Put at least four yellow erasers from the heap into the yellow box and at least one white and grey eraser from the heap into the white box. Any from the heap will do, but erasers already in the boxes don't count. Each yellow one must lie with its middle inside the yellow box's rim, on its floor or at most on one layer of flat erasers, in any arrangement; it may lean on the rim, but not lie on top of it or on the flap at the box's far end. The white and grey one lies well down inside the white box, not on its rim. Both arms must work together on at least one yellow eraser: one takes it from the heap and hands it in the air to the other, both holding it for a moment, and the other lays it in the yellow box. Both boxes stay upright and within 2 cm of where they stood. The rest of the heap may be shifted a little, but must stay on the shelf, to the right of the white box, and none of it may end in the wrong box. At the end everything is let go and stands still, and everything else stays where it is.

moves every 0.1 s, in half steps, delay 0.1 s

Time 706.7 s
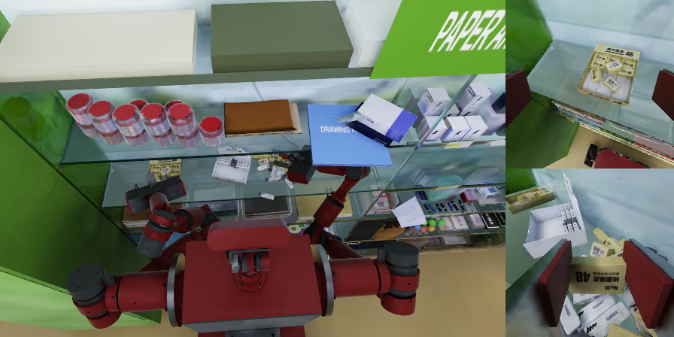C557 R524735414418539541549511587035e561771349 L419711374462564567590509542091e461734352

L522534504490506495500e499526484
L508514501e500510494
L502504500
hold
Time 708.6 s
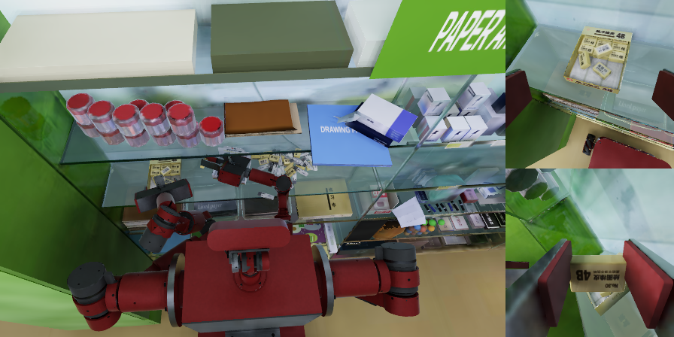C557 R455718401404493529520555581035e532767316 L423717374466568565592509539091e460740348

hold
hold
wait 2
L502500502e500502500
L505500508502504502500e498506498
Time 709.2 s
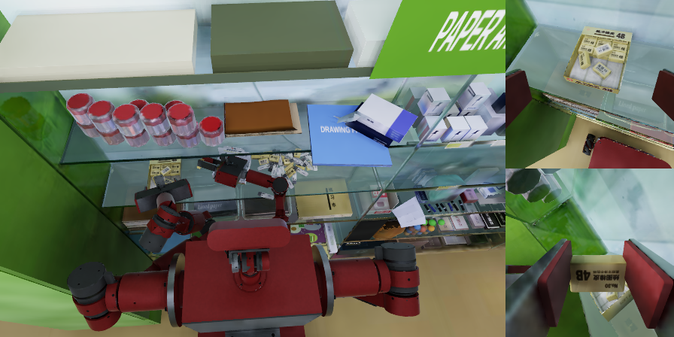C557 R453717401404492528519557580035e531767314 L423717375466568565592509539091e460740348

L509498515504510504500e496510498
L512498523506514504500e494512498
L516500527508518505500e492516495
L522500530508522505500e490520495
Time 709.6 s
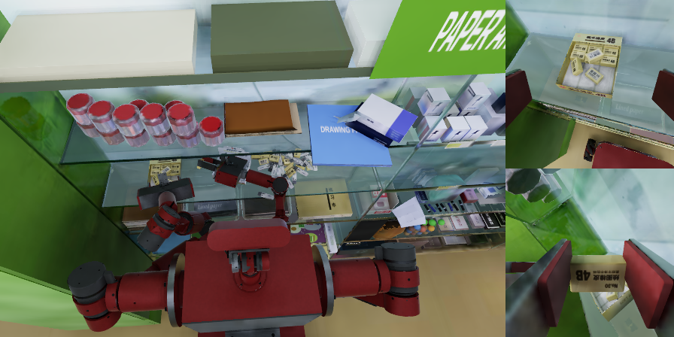C557 R453717401404492528519557580035e531767314 L426717378470566569595510531091e459742348

L528500532508526505500e490520493
L534500530510528505500e488524493
L540502527512528503500e487526491
L545502523512530503500e487526491
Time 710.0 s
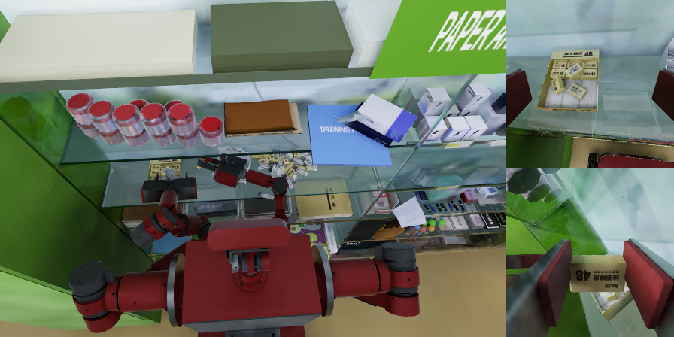C557 R453717401404492528519557580035e531767314 L432717385482560578598512513091e457746346

L547504517510530503500e489524491
L547504511508528501500e489522489
L548504507508528499500e491520491
L544502501508526497500e491520491
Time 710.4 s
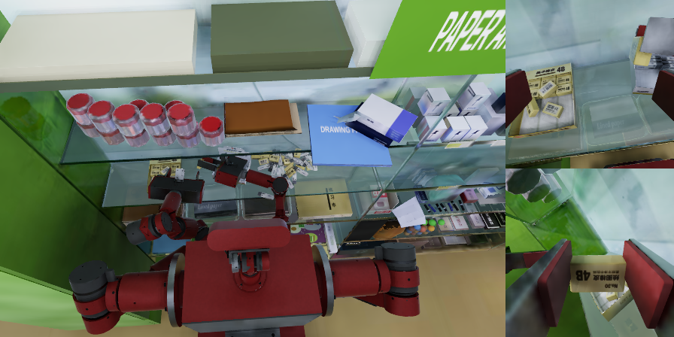C557 R453717401404492528519557580035e531767314 L442717388500554584599512493091e455751344

L538502497506522498500e491518491
L532504496506518498500e493516491
L524504496504514498500e492514493
L514502497502508500500e496506498
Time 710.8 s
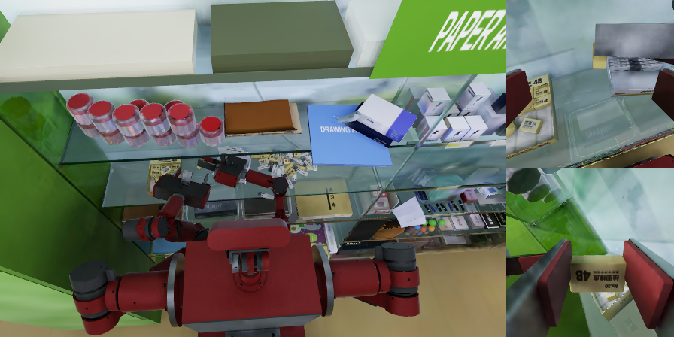C557 R453717401404492528519557580035e531767314 L450718387514549586597511478091e453754343

L506500498e500502500
hold
hold
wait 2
L502502504496500498460
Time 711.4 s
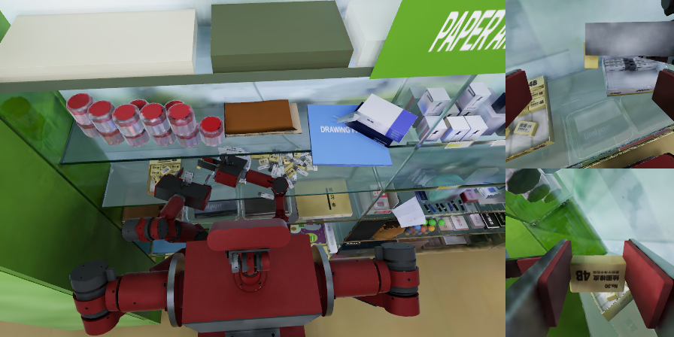C557 R453717401404492528519557580035e531767314 L451718387516549586597511476091e453755342

L501504508492500499460
L501506510492502499460e536490478
L501504510492502499468e546490467
L503506508492500497485
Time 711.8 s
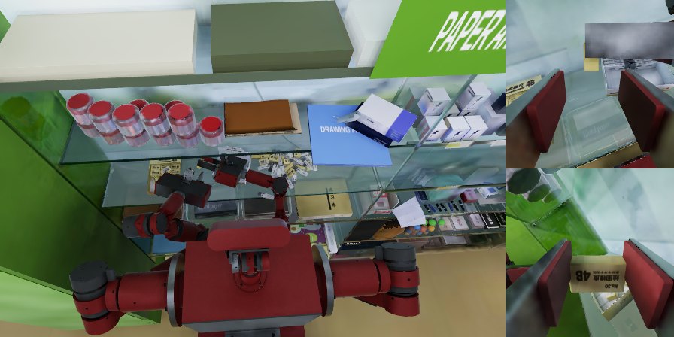C557 R453717401404492528519557580035e531767314 L451718389516552584596510475039e456754341

L503506510492500497495
L503506510492500499500
L503504510494500500500
L502504506
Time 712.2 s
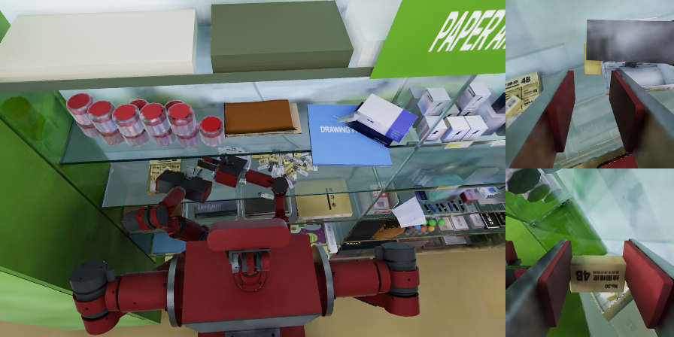C557 R453717401404492528519557580035e531767314 L451720391517557581597507475025e460752340

L502504506
L501506508
L502506506
Re500500500 L500502502e494502504
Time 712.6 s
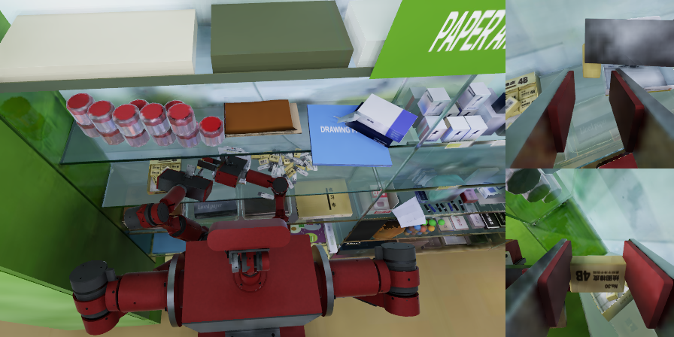C557 R453717401404492528519557580035e531767314 L452721392517557580596507475025e460752339

L500502504
L500502506
L502504504
L502504504
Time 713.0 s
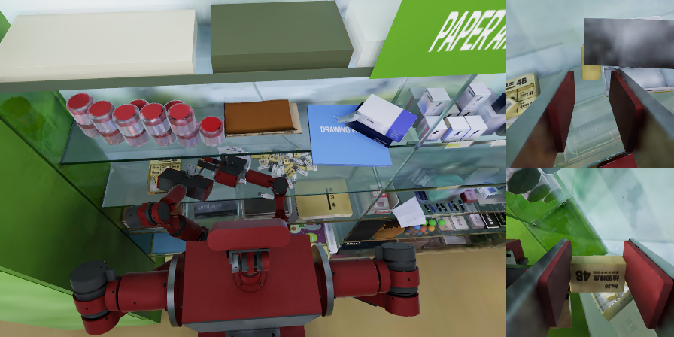C557 R453717401404492528519557580035e531767314 L452721393517557580596507474025e459753339

L502504504
L500502504
L500502504
L502504504
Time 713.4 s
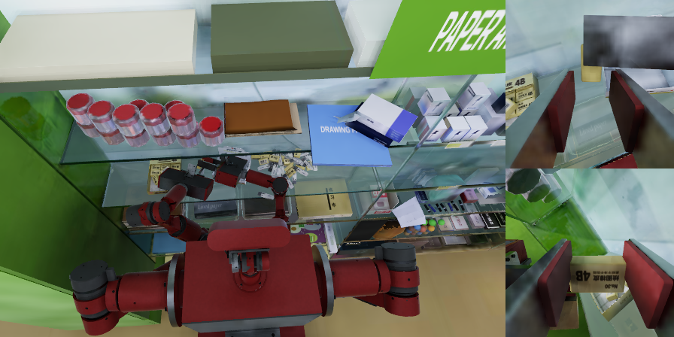C557 R453717401404492528519557580035e531767314 L452722394517557580596507474025e459754338

L502504504
L500504502
L500502502
L502502504
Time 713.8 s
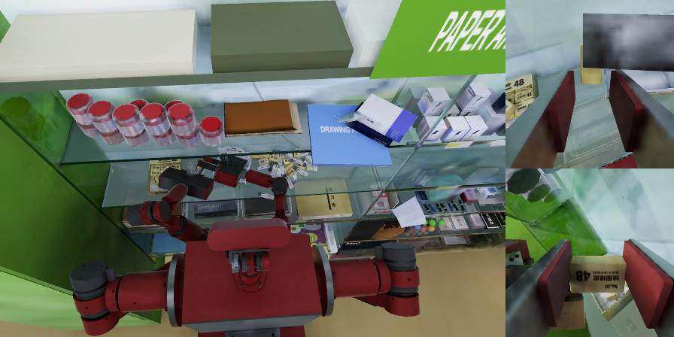C557 R453717401404492528519557580035e531767314 L452723395517557580596507474025e459754337

L502504504e519498481
L500504504e519498481
hold
L500500500500500500481
